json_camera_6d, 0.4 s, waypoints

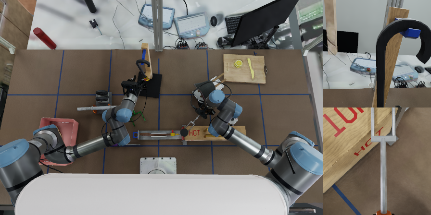R 293 21 1344, -3 27 96, -74 -65 16, 20. L -141 -186 1192, 19 -77 61, 98 10 -18, 45. Camera 1460, 0 -23 -97
{"right": {"position": [0.293, 0.021, 1.344], "rotation": [-0.672, 0.706, -0.223, -0.739, -0.654, 0.159], "gripper": 0.020}, "left": {"position": [-0.141, -0.186, 1.192], "rotation": [-0.074, -0.635, -0.769, 0.978, 0.103, -0.179], "gripper": 0.045}}

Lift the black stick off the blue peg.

{"right": {"position": [0.293, 0.022, 1.344], "rotation": [-0.672, 0.706, -0.223, -0.739, -0.654, 0.159], "gripper": 0.000}, "left": {"position": [-0.128, -0.230, 1.225], "rotation": [-0.072, -0.634, -0.770, 0.978, 0.108, -0.181], "gripper": 0.045}}
